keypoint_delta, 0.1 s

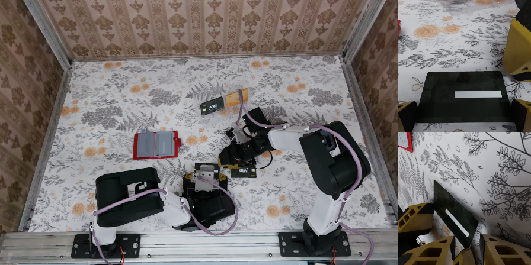R 53 920 414, -72 68 -13, 67 73 12, 23. L -8 934 374, 9 42 90, 100 -4 -9, 85. Camera 947, -3 86 50, 100 3 0

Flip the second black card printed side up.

R500501500497496499503503500 L493495500505497496516514496
